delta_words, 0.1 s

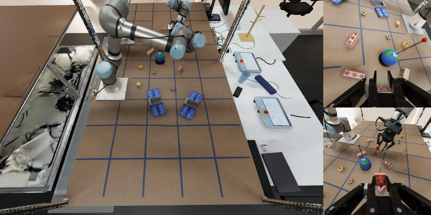R 148 712 927, -21 69 69, 96 1 28, 31. L 89 824 1185, -38 83 -41, -92 -36 15, 31. Camera 991, -1 87 49, 100 1 0

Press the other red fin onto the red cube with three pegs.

R right 0 close 31 L left 36 up 36 away 72 tipaway 18 ccw 15 tipright 6 open 1
